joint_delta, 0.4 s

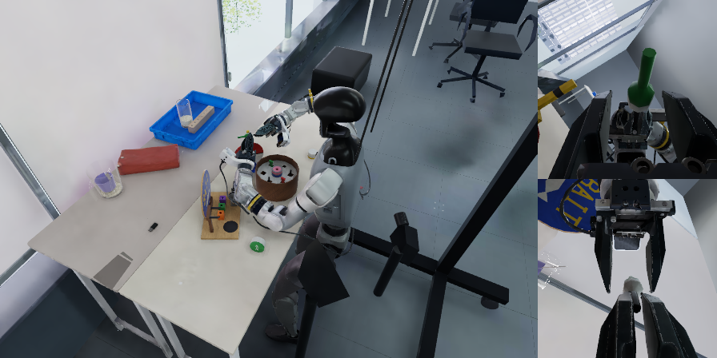R joints -63 -85 70 -5 -49 -20 -46, 302 -83 222, 37 93 4, -55 18 82, 6. L joints -40 14 -6 12 -92 49 -26, 326 -43 229, 29 -87 40, -53 20 82, 35. Camera -102 813 966, 26 -66 -70, -93 -38 1

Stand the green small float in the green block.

R500500500500500500500494 L489474522508521515506501
